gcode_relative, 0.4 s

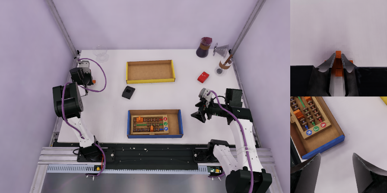R 191 -208 170, 41 78 -47, 88 -47 -1, 58. L 492 411 41, 90 -2 -44, -4 -100 -3, 9. Camera -179 25 966, 49 2 -87, 1 -100 -2

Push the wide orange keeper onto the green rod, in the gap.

T2 G91 G1 X0.3 Y-17.8 Z-3.7 A-1.7 B-11.2 C2.9 S0.0
